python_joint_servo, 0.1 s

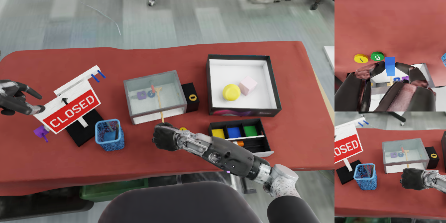R joints -42 -25 50 -93 92 -31 35, 370 -40 42, 55 6 -83, 2 100 9, 18, tips 19 17 141, 20 61 144, 4 36 88, -12 31 84, -31 31 83. L joints -73 77 -66 -80 46 40 -31, 438 285 266, 14 -64 -75, 92 37 -14, 31, tips 14 16 140, 13 71 146, 15 37 84, 30 31 80, 47 27 75. Camera 98 -6 766, 46 -7 -89, -16 -99 -1
right.servo_j([-0.728, -0.439, 0.875, -1.626, 1.605, -0.536, 0.616])
right.gripper.move(0.018)
right.move_thumb(0.019, 0.017, 0.141)
right.move_index(0.020, 0.061, 0.144)
right.move_middle(0.004, 0.036, 0.088)
right.move_ring(-0.012, 0.031, 0.084)
right.move_little(-0.031, 0.031, 0.083)
left.servo_j([-1.277, 1.338, -1.144, -1.388, 0.810, 0.693, -0.535])
left.gripper.move(0.031)
left.move_thumb(0.014, 0.016, 0.140)
left.move_index(0.013, 0.071, 0.146)
left.move_middle(0.015, 0.037, 0.084)
left.move_ring(0.030, 0.031, 0.080)
left.move_little(0.047, 0.027, 0.075)

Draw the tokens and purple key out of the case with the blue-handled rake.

right.servo_j([-0.809, -0.389, 0.899, -1.512, 1.637, -0.596, 0.556])
right.gripper.move(0.000)
left.gripper.move(0.035)
